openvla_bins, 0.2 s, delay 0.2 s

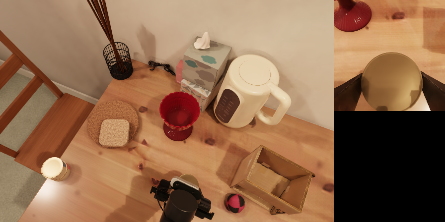R 58 220 653, 29 -25 92, 91 36 -19, 68. Camera 784, -1 -45 -89

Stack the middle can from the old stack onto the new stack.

128 128 127 128 128 128 157
